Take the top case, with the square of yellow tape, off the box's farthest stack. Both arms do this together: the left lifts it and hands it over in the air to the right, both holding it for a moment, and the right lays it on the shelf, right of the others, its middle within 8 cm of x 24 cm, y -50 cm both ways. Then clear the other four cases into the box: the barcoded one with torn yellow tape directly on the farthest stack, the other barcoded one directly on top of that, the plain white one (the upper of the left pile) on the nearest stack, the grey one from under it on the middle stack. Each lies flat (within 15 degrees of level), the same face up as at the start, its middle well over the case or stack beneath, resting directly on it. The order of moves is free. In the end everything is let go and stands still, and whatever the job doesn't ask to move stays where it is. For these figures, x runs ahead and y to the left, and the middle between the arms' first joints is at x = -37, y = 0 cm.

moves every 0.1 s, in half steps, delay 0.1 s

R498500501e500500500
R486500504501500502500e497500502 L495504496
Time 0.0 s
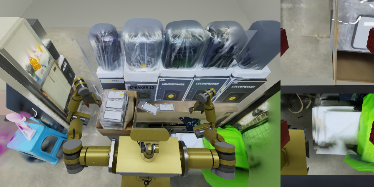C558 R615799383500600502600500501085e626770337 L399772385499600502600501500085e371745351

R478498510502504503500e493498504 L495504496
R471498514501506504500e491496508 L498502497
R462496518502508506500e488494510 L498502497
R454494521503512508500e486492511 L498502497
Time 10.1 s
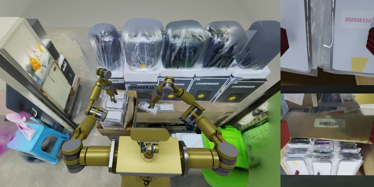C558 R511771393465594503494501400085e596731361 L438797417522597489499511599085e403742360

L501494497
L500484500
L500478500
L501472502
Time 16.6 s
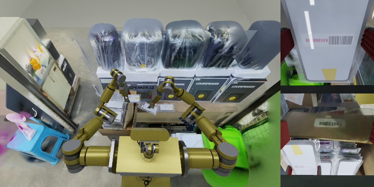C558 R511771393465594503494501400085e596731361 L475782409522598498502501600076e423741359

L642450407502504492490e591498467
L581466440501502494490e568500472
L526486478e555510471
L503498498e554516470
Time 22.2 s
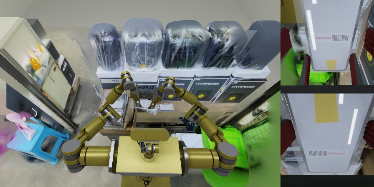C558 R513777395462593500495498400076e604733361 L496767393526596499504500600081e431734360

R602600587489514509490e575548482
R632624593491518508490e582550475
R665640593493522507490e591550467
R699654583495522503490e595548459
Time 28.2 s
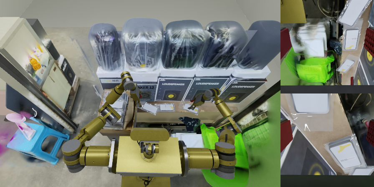C558 R616832420468593515458500409080e658753332 L496767393526596499504500600081e431734360

R419554507506476491500e437548517
R384566509510468489500e409562518
R360566508514462489500e393568512
R348554506517462489500e387562507
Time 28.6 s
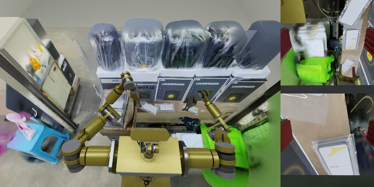C558 R599843422473595515476509403080e645762335 L496767393526596499504500600081e431734360

R355538504516466492500e391552502
R379524500513472494500e411536498
R421510499508482497500e442520499
R467502500503494501500e478506500
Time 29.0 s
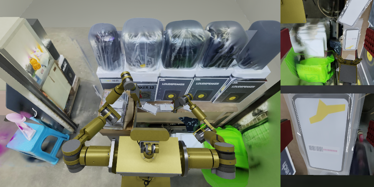C558 R573850423475595519500520402080e625772336 L496767393526596499504500600081e431734360

R493500500
hold
hold
hold
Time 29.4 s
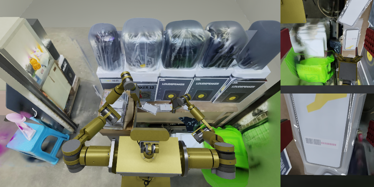C558 R570851422474595520502521402080e623772336 L496767393526596499504500600081e431734360

hold
R497512507e493496507
R491534515497500499500e479490516
R491538515e474488519
R494516509e487494509
hold
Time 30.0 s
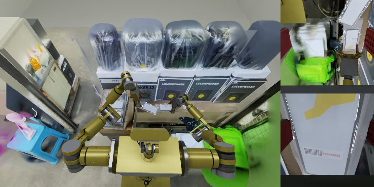C558 R570857425475595518501519402080e620771338 L496767393526596499504500600081e431734360

hold
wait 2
R498502501497498499500
R498502504
R499500506497498499500
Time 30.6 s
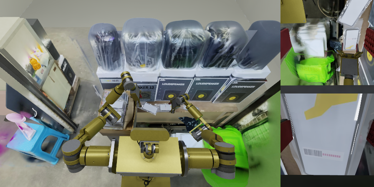C558 R569857425475595517501518402080e619770339 L496767393526596499504500600081e431734360

R498502504
R499500506
R499500503498500501500
R499502503
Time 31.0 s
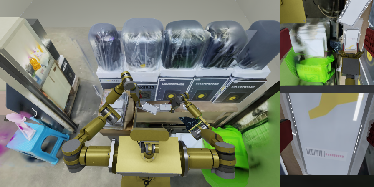C558 R569857426475595516502517401080e618769341 L496767393526596499504500600081e431734360

hold
R499502503496500501500
R499502503
R501500504497500499500
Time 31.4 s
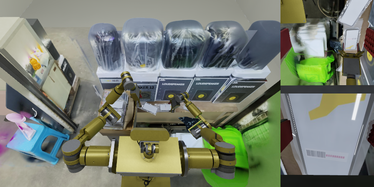C558 R569858426475596514502515401080e617767342 L496767393526596499504500600081e431734360

R499500503494498499500
R498500501493498500500
R499500503494500499500
R501502502494500499500
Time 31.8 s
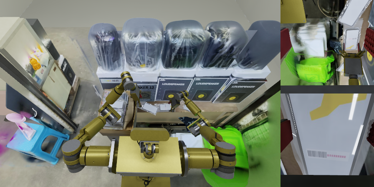C558 R569858427475596511503512401080e614763346 L496767393526596499504500600081e431734360

R498502501
R498502501496500501500
hold
hold
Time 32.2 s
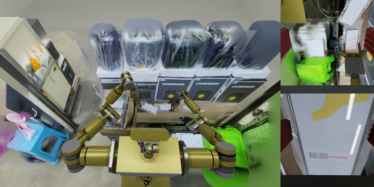C558 R569858427475597508503509400081e612760348 L496767393526596499504500600081e431734360

hold
hold
R501500497500500500483
R500500500500500500483
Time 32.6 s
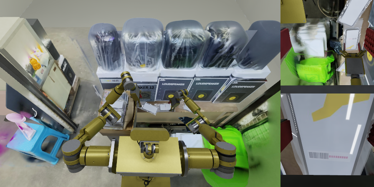C558 R569858427475596508503509400080e612760349 L496767393526596499504500600081e431734360

R500500500500500500486
R500500500500500500491
R499502498500500500491
R500500500500500500491
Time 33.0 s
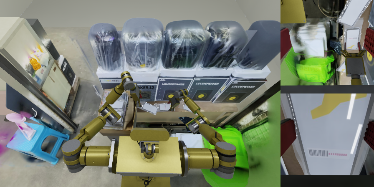C558 R568857428474596508503509400074e612760349 L496767393526596499504500600081e431734360

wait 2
R502488499
R502476499
R497456495
R492440488
R496462493
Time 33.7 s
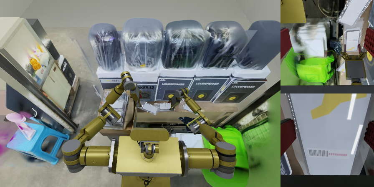C558 R568851426474596508503509400074e614760348 L496767393526596499504500600081e431734360

R499490498
hold
hold
hold
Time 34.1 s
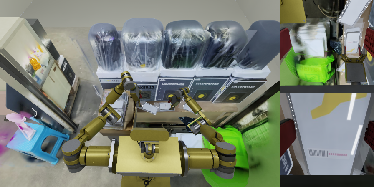C558 R567848426474596508503509400074e615761347 L496767393526596499504500600081e431735360

hold
L505506504507500500500e491506501
L515518505522498500500e475520502
L522532493527500501500e463532502
L519532481520504501500e469526501
L508516487507504500500e486514500
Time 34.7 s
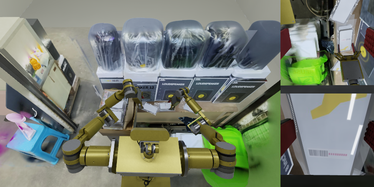C558 R567848426474596508503509400074e615761347 L500771392527596512504486599081e427738360

L502504496e488498503
Le489494505
hold
hold
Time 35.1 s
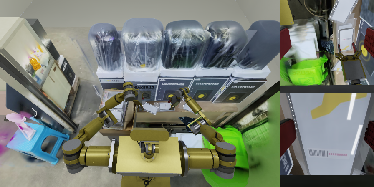C558 R567848426474596508503509400074e615761347 L500772391527595513505485599081e426740359

hold
R493492500e498496504
R471470502499502503490e491490508
R440438503499504506490e482480516
R410408501500504507490e476470522
R393386493500504507490e470464527
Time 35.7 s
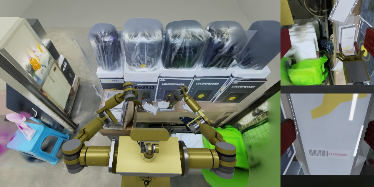C558 R559839426472596508500508400074e613759349 L500772391527595513505485599081e426740359

R383372481499504506490e464456528
R379362464499504506490e460450531
R383358449e461446528
R396364436500500500490e458442527
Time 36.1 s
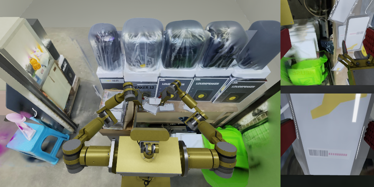C558 R535812420469595507495506400074e606750355 L500772391527595513505485599081e426740359

R409372426501500497490e456442524
R424386420501500494490e458444520
R440402422503500493490e462446515
R459420429505500492490e469454511
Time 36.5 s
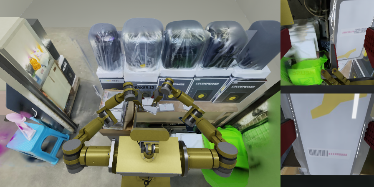C558 R517787404471596507493506400074e598738359 L500772391527595514505485599081e426740359

R472438439506500494490e474462507
R482458454504500495490e482472505
R490476473e488482503
R493490490e494492502
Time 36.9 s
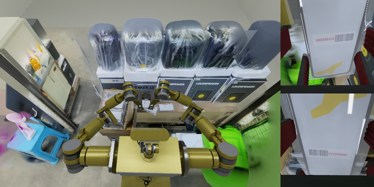C558 R512776392475596510493509401074e593731361 L500772391527595513505485599081e426740359

hold
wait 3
L501502502
L502506503
L501506504
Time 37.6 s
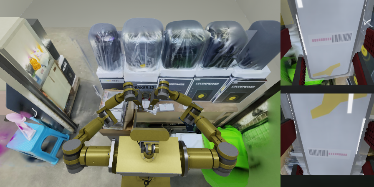C558 R511775392476596510493509401074e592730361 L501772391527595514505485599081e426740359

L501506504497500499500e508510495
L499504503e510510493
L503504501
L502504503
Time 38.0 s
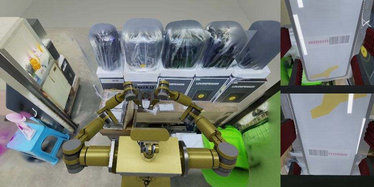C558 R511775392476596510493509401074e592730361 L500773392527595513505485599081e427741359

L501504504497500499500
L499504503494500499500
L501504504493500500500
hold
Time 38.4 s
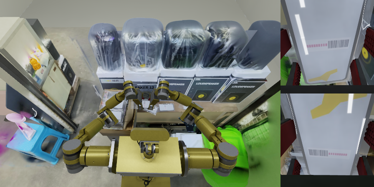C558 R511775392476596510493509401074e592730361 L500775392527596510504488599081e427741359

L501500502494500502500
L500504500491500501500
L500504500488500500500
L500504500488500500500
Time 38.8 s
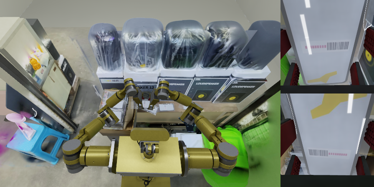C558 R511775392476596510493509401074e592730361 L500775393526596504504494600081e428739359

L500502500490500499500
hold
Le492492505
Le492492505
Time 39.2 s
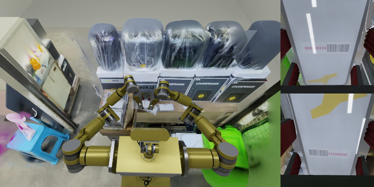C558 R511775392476596510493509401074e592730361 L501776392527596499505500600081e429737359

hold
hold
hold
L500502500500500500484
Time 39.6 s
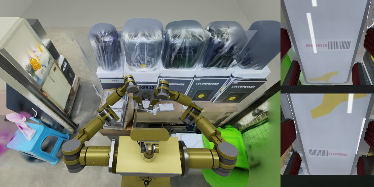C558 R511775392476596510493509401074e592730361 L501776392527596499505500600081e428737360

L500500500500500500484
L502500499500500500486
L500500500500500500491
L500500500500500500491
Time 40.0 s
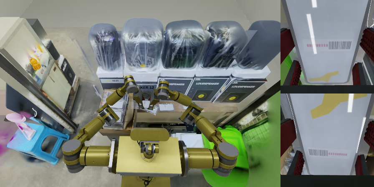C558 R512775392476596510492509401074e592730361 L501776392527596499505500600074e428737360

L500500500500500500491
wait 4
R502500499502500499514
R502500499502500499510
R500500500500500500508
R500500500500500500505
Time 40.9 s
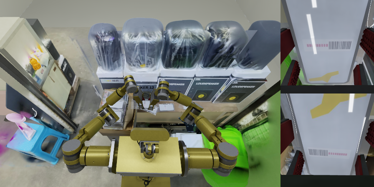C558 R512775392476597511492509401079e592730361 L501776392527596498506500600074e428737360

hold
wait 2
R503490501
R506482498
R515464497
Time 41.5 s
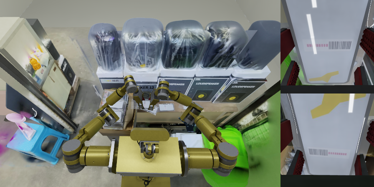C558 R512774391476597511493509401080e593729361 L501776392527596498506500600074e428737360

R524448496
R513466498
R503490501e509486503
Re507490503
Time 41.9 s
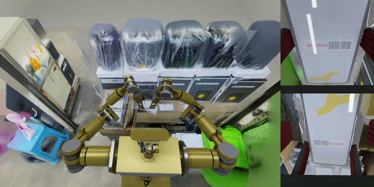C558 R515766391476596511493509401080e593726362 L501776392527596498506500600074e428737360

hold
hold
hold
L488506510e492498503
L451520539499500503490e469500508
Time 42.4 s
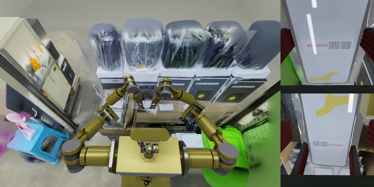C558 R515767391476597511493509401080e594725362 L500776392527596498505500600074e426737360

L403536571499500506490e441500512
L360544593498496508490e416498514
L327546601500494507490e399496511
L306542598501496504490e391494504
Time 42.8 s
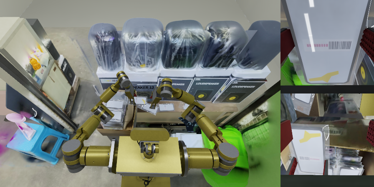C558 R515767391476597511493509401080e594725362 L478784408523597498505500600074e414736362

L303536586501494504490e395490499
L318524566501494504490e407486496
L355514544501496502490e426486493
L409508526e455492493
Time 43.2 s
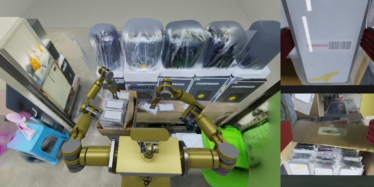C558 R515767391476597511493509401080e594725362 L440790424520598500503500600074e394735362

L465502508e483498496
L494500502
hold
hold
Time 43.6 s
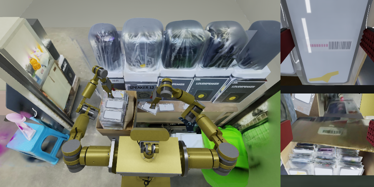C558 R515767391476597511493509401080e595726362 L431791427520598500502500600074e389734362

hold
R499514510497502502500e504510499
R500552540490508511500e520536494
R511606579484514520500e540572488
R539664608481520522500e554598477
R579714618484528520500e564612463
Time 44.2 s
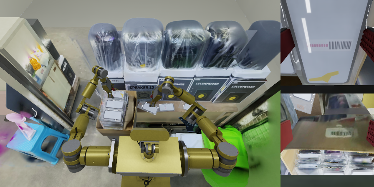C558 R516782403467594506486501401080e600735360 L431791427520598500502500600074e389734362

R622754607488530515500e570616450
R661774574491528504500e567606442
R678760535494526494500e559588440
R657710503497518492500e549568447
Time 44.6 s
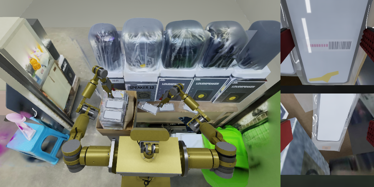C558 R542833423460591507467493406080e613756351 L431791427520598500502500600074e389734362

R604630487498510494500e529540464
R541552490e510516486
R508510497
hold
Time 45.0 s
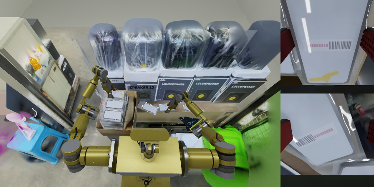C558 R561857422464593508460493408080e619765344 L431791427520598500502500600074e389734362

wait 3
R495504503
R492508505
R494508499
R499506496
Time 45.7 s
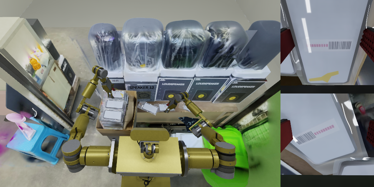C558 R559858423464593509461493408080e618765344 L431791427520598500502500600074e389734362

R503504486
R503502479
R505504478
R504504483
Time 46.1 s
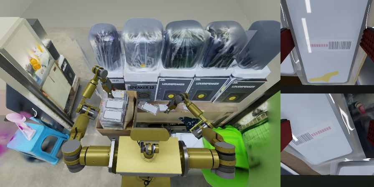C558 R559858421463593510461494408081e620767342 L431791427520598500502500600074e389734362

R504502483
R504502483
R504502483
R505502485
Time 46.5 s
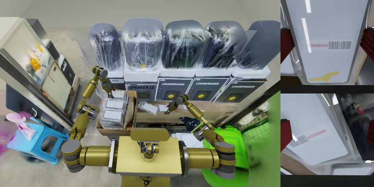C558 R560858417463592510461494408081e622769339 L431791427520598500502500600074e389734362

R503502486
R502502492
R501500494
R502500496
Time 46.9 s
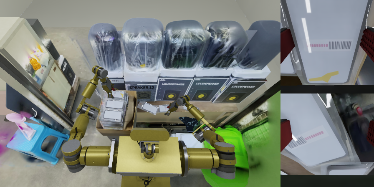C558 R560858415463592510461494408081e624771338 L431791427520598500502500600074e389734362

R501494497
R502486499
R500476500
R500472500
